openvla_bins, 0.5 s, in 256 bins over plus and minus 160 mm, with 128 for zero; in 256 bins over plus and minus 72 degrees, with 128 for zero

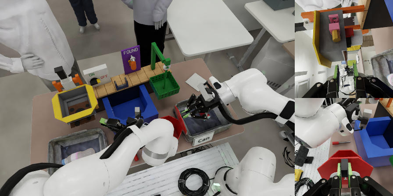R 170 76 804, -81 49 32, -31 -82 48, 15. L -202 112 804, -94 -29 18, 1 51 86, 29. Camera 988, 0 -50 -86

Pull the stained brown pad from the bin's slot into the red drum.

128 128 128 128 128 128 0 106 121 132 128 128 128 84
